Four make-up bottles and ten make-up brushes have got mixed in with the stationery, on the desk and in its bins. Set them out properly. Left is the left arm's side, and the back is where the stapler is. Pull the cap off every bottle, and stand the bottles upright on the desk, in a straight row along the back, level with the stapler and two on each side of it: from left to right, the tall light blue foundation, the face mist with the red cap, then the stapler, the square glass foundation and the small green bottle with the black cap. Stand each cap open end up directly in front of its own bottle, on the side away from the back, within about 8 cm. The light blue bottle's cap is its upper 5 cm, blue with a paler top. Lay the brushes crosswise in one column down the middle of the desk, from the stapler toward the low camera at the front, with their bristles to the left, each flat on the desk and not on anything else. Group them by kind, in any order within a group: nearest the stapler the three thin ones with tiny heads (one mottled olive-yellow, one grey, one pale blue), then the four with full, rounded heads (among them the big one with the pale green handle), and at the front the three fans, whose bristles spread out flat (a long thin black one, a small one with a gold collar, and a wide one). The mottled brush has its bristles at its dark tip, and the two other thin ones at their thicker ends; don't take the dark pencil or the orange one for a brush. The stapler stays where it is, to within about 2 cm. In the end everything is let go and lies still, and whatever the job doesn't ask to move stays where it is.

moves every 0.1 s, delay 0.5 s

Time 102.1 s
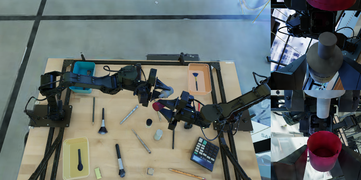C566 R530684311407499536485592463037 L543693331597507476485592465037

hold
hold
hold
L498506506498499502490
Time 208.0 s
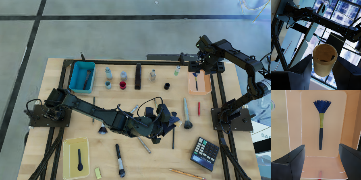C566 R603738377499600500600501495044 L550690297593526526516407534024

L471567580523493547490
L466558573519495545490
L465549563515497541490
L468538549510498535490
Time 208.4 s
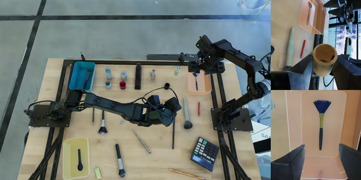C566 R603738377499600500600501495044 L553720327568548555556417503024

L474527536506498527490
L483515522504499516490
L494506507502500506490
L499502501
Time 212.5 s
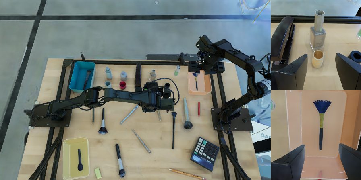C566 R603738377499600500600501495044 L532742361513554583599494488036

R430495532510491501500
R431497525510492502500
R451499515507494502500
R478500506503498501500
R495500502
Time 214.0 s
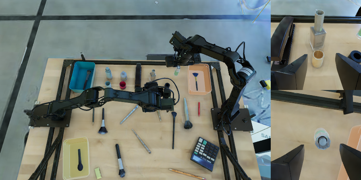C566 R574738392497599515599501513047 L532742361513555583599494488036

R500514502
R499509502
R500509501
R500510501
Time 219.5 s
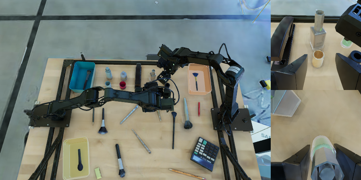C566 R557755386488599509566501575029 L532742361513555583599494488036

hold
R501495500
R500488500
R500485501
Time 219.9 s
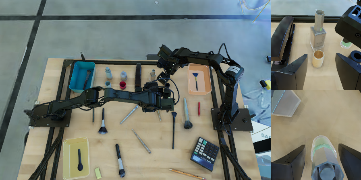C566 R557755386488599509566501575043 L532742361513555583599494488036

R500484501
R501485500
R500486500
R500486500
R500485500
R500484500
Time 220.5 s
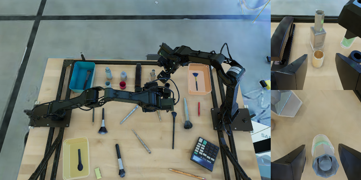C566 R557751386488599509566501575043 L532742361513555583599494488036

R501485500
R501485500
R500486500
R500492500
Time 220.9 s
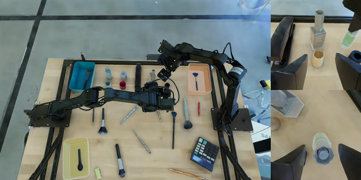C566 R557745386488599509566501575043 L532742361513555583599494488036

R501498501
hold
hold
hold
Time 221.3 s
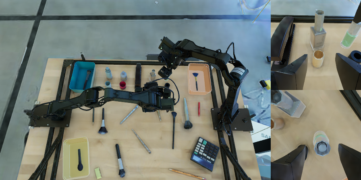C566 R557739386488599509566501575043 L532742361513555583599494488036

R506499502500504500500
R524499507499514500500
R548498511499526500500
R566498511500535500500
R576500506500540500500
R576502499500541500500
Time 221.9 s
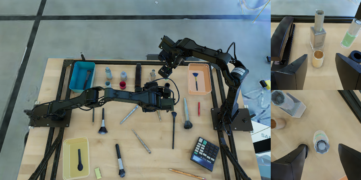C566 R557737386488599509566501575043 L532742361513555583599494488036

R568505493500539501500
R554506489500532501500
R533505492500520500500
R513502497501508500500
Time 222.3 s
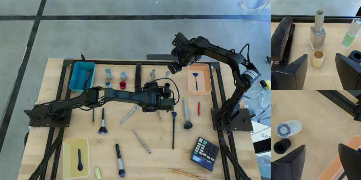C566 R578736389493599513589501545043 L532742361513555583599494488036

R502500499
hold
hold
hold
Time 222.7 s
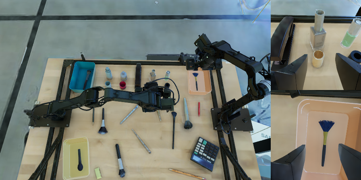C566 R602738384499599515600501498043 L532742361513555583599494488036

hold
hold
hold
hold
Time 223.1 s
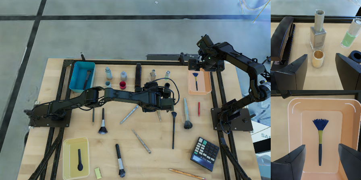C566 R604738384500599516600501494043 L532742361513555583599494488036

L501501499499500499500
L501504499496500498500
L502508496491500498500
L502512494486500497500
L503514491482499495500
L504516488479499494500
L506514485476499493500
L506513480474500493500
L506509478473499493500
L506506475473499493500
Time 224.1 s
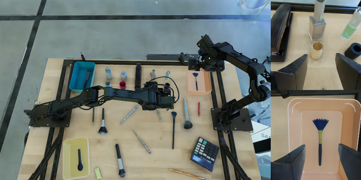C566 R604738384500599516600501494043 L532746358515566574599489490036

L507502474473499493500
L506500474474499494500
L506495476475499494500
L504493477477500495500
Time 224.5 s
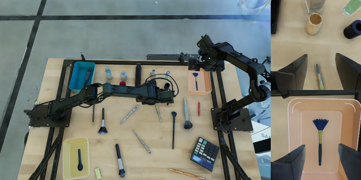C566 R604738384500599516600501494043 L534751352520585549598478498036

L503491480480500496500
L503491483484500496500
L502493487488500497500
L501496492493500499500
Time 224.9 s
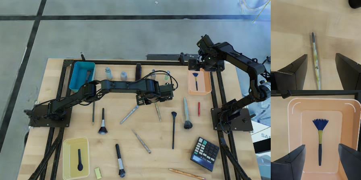C566 R604738384500599516600501494043 L537751342526595515596472510036

L500498498497500500500
hold
hold
hold
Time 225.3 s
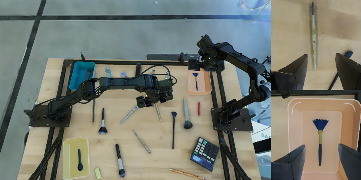C566 R604738384500599516600501494043 L538748334531595491594471518036

hold
hold
L501510500502499501485
L502520500505498502485
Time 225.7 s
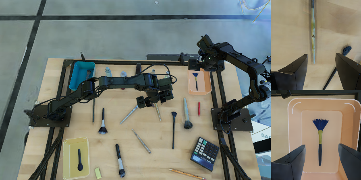C566 R604738384500599516600501494043 L538747333532594487594471520036

L502526500506497503491
L502526502506497503500
L502524502506498503500
L502524501506498503500
L501515501504498502500
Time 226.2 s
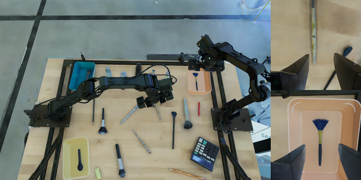C566 R604738384500599516600501494043 L538749333531594488594471520027

L501509500
L502506501502499500500
L501505501501499501478
L500502500501500500478
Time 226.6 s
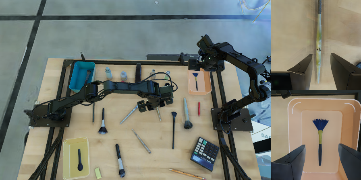C566 R604738384500599516600501494043 L539759333528596498594473520023

L500500500500500500490
L500501500500500500495
L501499501500500500495
L499501500500500500495
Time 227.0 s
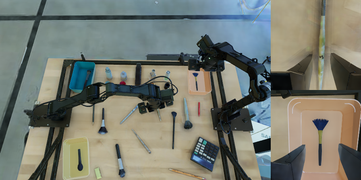C566 R604738384500599516600501494043 L539763334526596501594474521017

L500485500500500498495
L500470500501500496495
L500476500501500497495
L501491500
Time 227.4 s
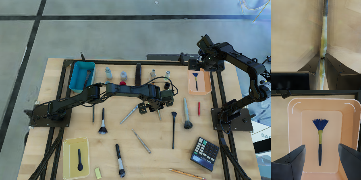C566 R604738384500599516600501494043 L539764334526597502594474521007

hold
hold
hold
hold
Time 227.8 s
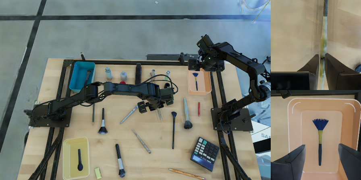C566 R604738384500599516600501494043 L539757334529596502593471521006

L494500505497492501495
L489501510495485502495
L486501513495481503495
L487500512495481503495
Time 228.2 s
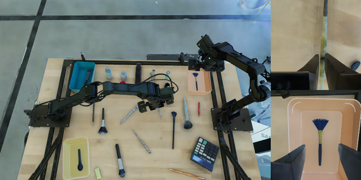C566 R604738384500599516600501494043 L539756334529596502593471521006

L486501511495481503495
L486502511495481503495
L486501512495481503495
L486500511495481503495
L485501511496481503495
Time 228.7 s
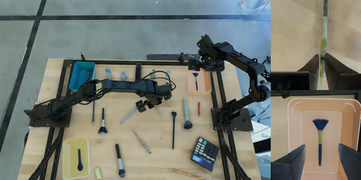C566 R604738384500599516600501494043 L536757338525597503588476540006

L485500510496481503495
L485501510496481504495
L485501509496481503495
L484501509496480503495
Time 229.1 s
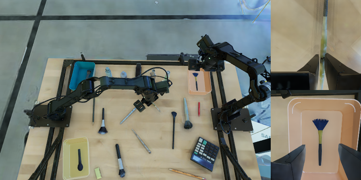C566 R604738384500599516600501494043 L531757343520598503575482564006

L485500509497480503495
L484500509497481503495
L484501508497481504495
L484501509497481504495
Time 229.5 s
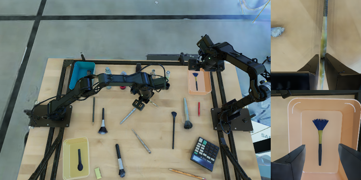C566 R604738384500599516600501494043 L525757347515599503556489582006

L484500509497480503495
L487510506498484502495
L490517505498487502495
L495513502499493501495
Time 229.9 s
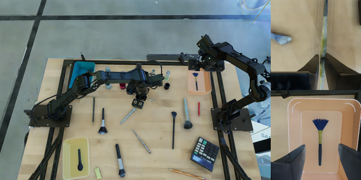C566 R604738384500599516600501494043 L519757351510600503532494594006

L497508501
L499507500
L500504499500501500514
L500501500500500500512
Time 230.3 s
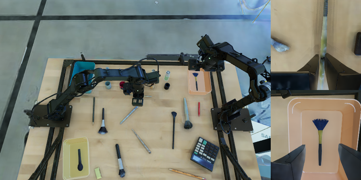C566 R604738384500599516600501494043 L514760354505600502508498600006

L500500500500500500509
hold
hold
hold
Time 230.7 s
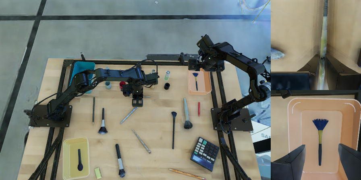C566 R604738384500599516600501494043 L513763355504600502504498600007

L500494500
L500486500
L501481500500500500519
L499479500500500500519
L499487500501520500512
L500495500502541500500
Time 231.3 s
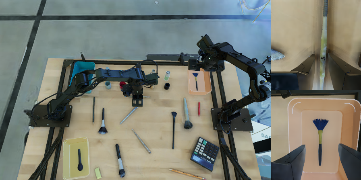C566 R604738384500599516600501494043 L513763355504600502504498600016

L501500500503552500500
L500500500503551500500
L500501500503550501500
L500501500503551501500
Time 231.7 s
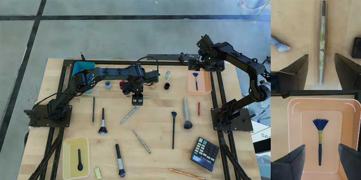C566 R604738384500599516600501494043 L512757355504600501507498600034

L500500501503551500500
L500499500503550500500
L500500500503550500500
L500500500503550500500
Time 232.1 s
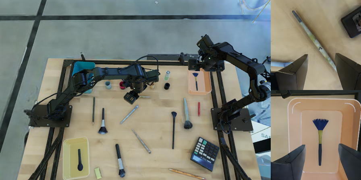C566 R604738384500599516600501494043 L512756354505600501568496573035

L500500499502531500500
L500500500501510500500
hold
hold
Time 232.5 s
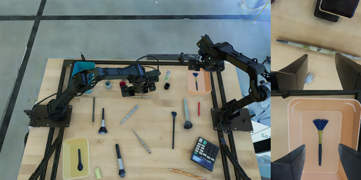C566 R604738384500599516600501494043 L512756353505600500599495511035

hold
hold
L496493482500510501500
L481483443500530503500
